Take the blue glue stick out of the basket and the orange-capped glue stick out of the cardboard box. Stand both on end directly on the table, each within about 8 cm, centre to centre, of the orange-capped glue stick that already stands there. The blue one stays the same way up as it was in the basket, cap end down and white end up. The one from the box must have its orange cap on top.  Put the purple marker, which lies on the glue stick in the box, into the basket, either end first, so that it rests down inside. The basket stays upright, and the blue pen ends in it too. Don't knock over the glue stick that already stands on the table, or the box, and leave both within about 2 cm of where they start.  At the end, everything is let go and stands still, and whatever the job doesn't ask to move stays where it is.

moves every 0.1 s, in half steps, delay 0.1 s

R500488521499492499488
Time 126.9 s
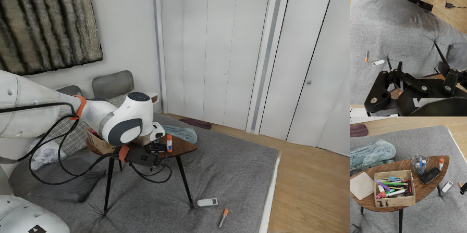C525 R462628395490597522403485521088e403527289

R498478541498482496488
R499464567497472495471
R502454582494466495479
R502454585491464495480
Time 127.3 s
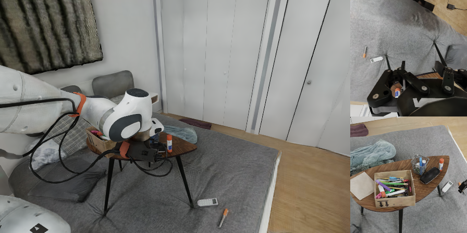C525 R461625402491597522401488512066e405526292

R502454588491462495475
R502454591491462495484
R504454589490462496486
R502456593491460498484
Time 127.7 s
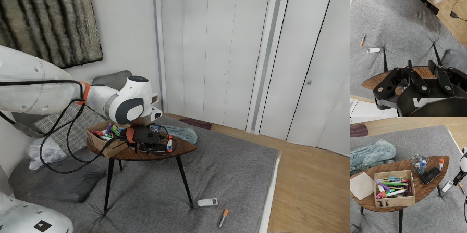C525 R461618414492598518400493495041e409524302

R503460596491460498491
R501464595491462498494
R498470598491462498489
R499474601491460498489
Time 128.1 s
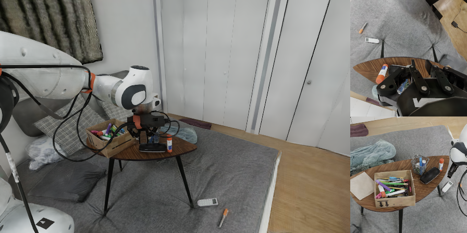C525 R461613427493599514403496477029e412523314

R499476601491462498491
R500482602491462498489
R500486605491462498489
R500490602491462498492
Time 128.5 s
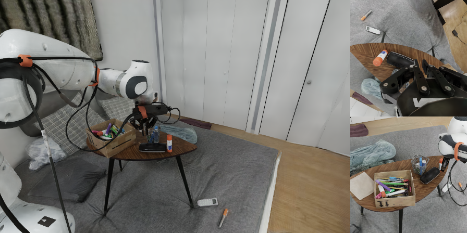C525 R461611440495599510409499459009e414524328

R500492605491462498491
R499494606491462498491
R498496595493466499491
R500498596493466499500
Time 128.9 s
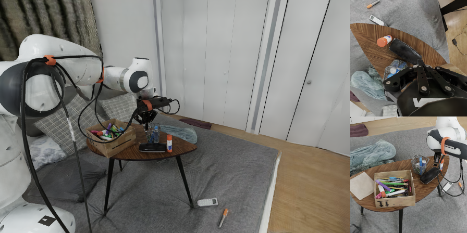C525 R461611454497600506417501444000e415527341

R500500599493464499500
R501496576493472502500
R503500575494474500500
R504500571496476502500
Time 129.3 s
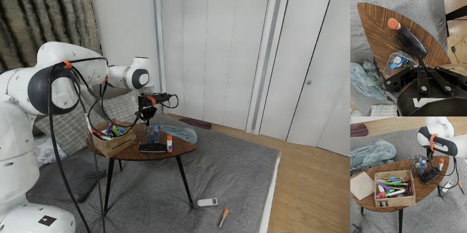C525 R461612465499600503426501433000e416532353

R502498558496478502500
R503500554496480502500
R504500547497482503500
R505500542497484503500
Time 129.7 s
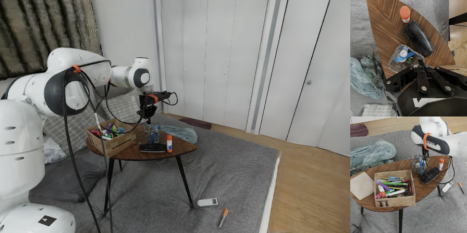C525 R461614473501600502433502426000e417536360

R503498532496488504500
R503496530496488504500
R503496527497490503500
R503496527499490504500
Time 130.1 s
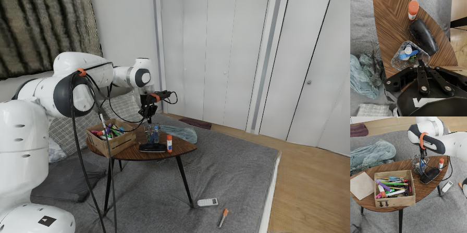C525 R462614476501600501437502423000e418540364

R501496523499490504500
R503496521499490504500
R501496520499490504500
R499496516499492504500
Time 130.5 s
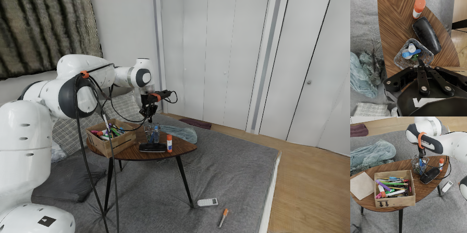C525 R462615479502600501439502421000e418542367

R498494511497494506500
R499494507497496506500
R499492507499496504500
R499492504
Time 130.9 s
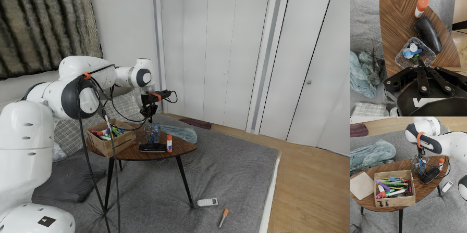C525 R463616480502600500440502420000e419543368

R497492503
R497492503
R497496503
hold
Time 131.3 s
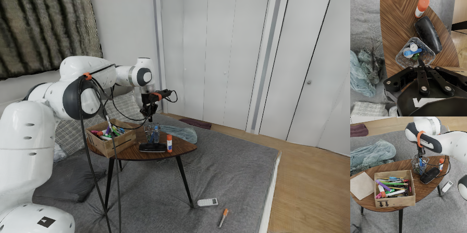C525 R463614480501600500441500419000e419543369

hold
hold
hold
hold
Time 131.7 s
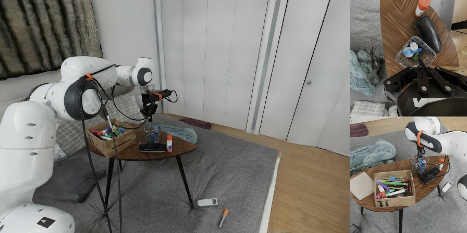C525 R462615481500600500442500419000e420544369

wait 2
R512512495500498500500
R526524491500494500500
R539538487500490500500
R542546486500490500500
R533540490503492500500
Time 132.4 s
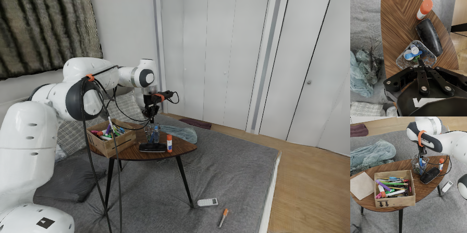C525 R467618479499600498445498417000e421544369

R522538496504492498500
R513534501504494498500
R509530502504496498500
R506524503504496498500
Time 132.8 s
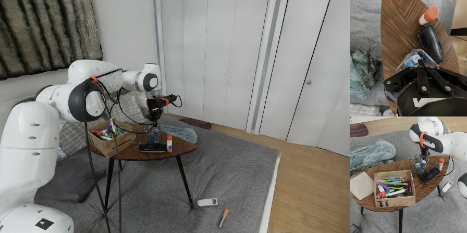C525 R470622478499600497447497415000e422545370

R506524503507498498500
R504524504507498498500
R503526503507500498500
R501520501
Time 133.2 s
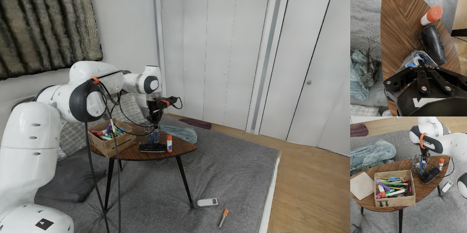C525 R470625478499600498448498415000e423546370

R501518501
R500518503
R500514503
R500512503
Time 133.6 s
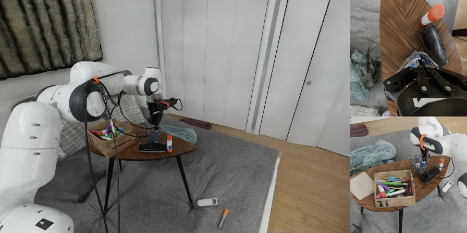C525 R470627478499600498448498415000e423546370

R500510503
R500508503
R500506500
R498504496
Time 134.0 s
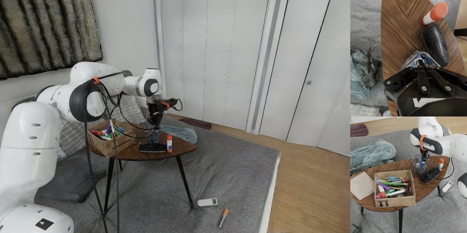C525 R470628479500600500448500415000e422545370

R498504493
R498504493
R498504493
R498504496
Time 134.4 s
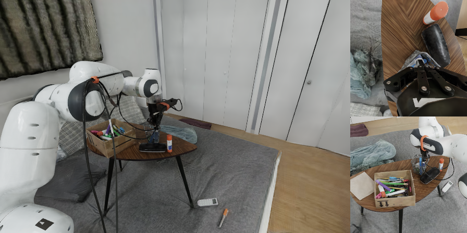C525 R470628478500600501448501415000e422545369

R500504497
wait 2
R491502498
R481504497
R477504496
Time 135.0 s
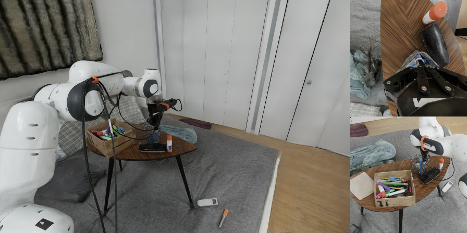C525 R470628478500600501448501415000e422544369

R474504496
R473504494
R470504495
R473504494
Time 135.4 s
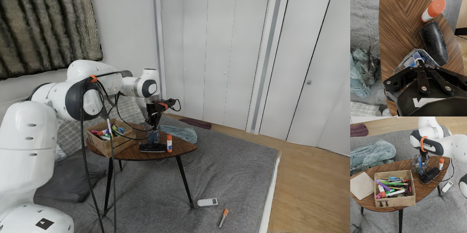C525 R467628478499600501449501414000e421543368

R474506496
R476506497
R481506497
R486506498
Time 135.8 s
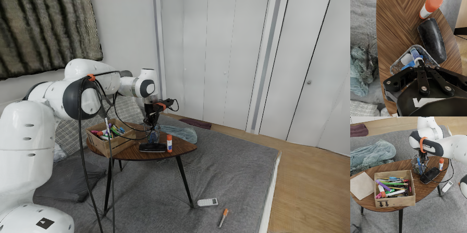C525 R464627477499600501450500414000e420542367

R492506500497504497500
R494506500497506497500
R497506500497506497500
R497506500
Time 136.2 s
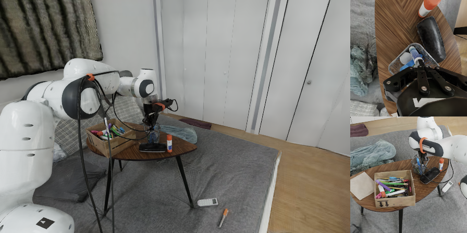C525 R464627477499600501449500414000e420542367

R497506500
R497506500
R499506499
R499506499
R499506499
R499506499
R499506499
R499506499
R503494503
R505482507
R509476511497502497534
R514470518497502497534
